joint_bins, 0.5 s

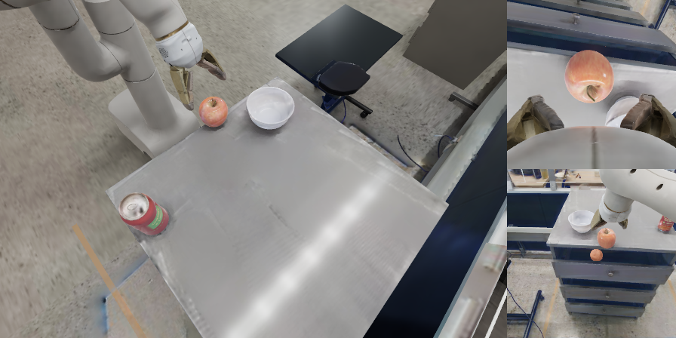R joints 4 9 33 73 -18 74 -147, 593 -62 100, 42 6 -91, -8 100 3, 112. Camera 975 -321 545, -30 35 -89, 75 67 1

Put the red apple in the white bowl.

126 123 130 134 127 128 127 166
